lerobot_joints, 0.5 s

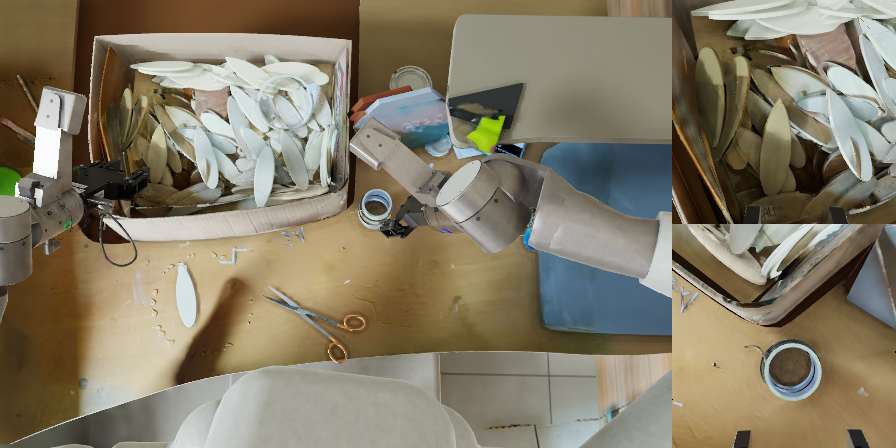R joints 93 52 -107 -123 113 52 -33, 350 -96 133, 22 26 -94, 77 -64 0, 57. L joints 16 53 -15 -127 -84 68 20, 393 295 151, 55 -28 -78, -27 -95 16, 41. Camera 104 -7 1080, 23 0 -97, 2 -100 0
{"right_j1.pos": 93.3, "right_j2.pos": 52.1, "right_j3.pos": -107.2, "right_j4.pos": -122.6, "right_j5.pos": 112.7, "right_j6.pos": 51.7, "right_j7.pos": -32.6, "right_grip.pos": 81, "left_j1.pos": 15.9, "left_j2.pos": 53.5, "left_j3.pos": -15.2, "left_j4.pos": -126.8, "left_j5.pos": -83.6, "left_j6.pos": 68.1, "left_j7.pos": 20.0, "left_grip.pos": 59}

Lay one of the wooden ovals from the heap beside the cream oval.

{"right_j1.pos": 93.3, "right_j2.pos": 52.1, "right_j3.pos": -107.2, "right_j4.pos": -122.6, "right_j5.pos": 112.7, "right_j6.pos": 51.7, "right_j7.pos": -32.6, "right_grip.pos": 83, "left_j1.pos": 2.4, "left_j2.pos": 57.9, "left_j3.pos": 1.5, "left_j4.pos": -125.4, "left_j5.pos": -105.1, "left_j6.pos": 62.0, "left_j7.pos": 44.7, "left_grip.pos": 58}
